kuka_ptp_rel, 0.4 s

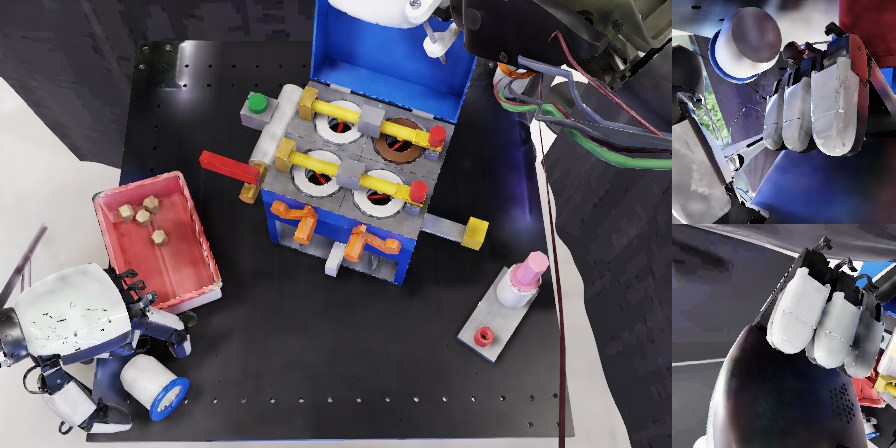R joints 10 -73 74 13 -34 -143, 591 -79 274, 46 -17 -87, -33 -95 1, 37, tips 32 102 73, 33 39 78, 25 75 6, 39 75 -6, 52 74 -22. L joints 75 -50 59 24 -63 23, 279 170 31, -45 -63 -63, 80 -60 2, 69, tips 21 -115 72, 19 -22 75, 23 -72 9, 39 -70 -3, 56 -67 -12. Camera 149 -8 721, 40 -1 -92, 0 -100 1

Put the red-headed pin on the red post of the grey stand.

R: PTP_REL {A1 -0.23, A2 0.04, A3 -0.15, A4 -0.18, A5 0.15, A6 0.31}
R: GRIP(43.9)
R: SET_thumb({thumb_x -0.1, thumb_y 0.9, thumb_z 0.2})
L: PTP_REL {A1 -0.04, A2 -0.02, A3 0.06, A4 0.04, A5 0.01, A6 -0.09}
L: GRIP(75.9)
L: SET_thumb({thumb_x -0.1, thumb_y -0.9, thumb_z 0.0})
L: SET_index({index_x -0.2, index_y 0.9, index_z 0.1})
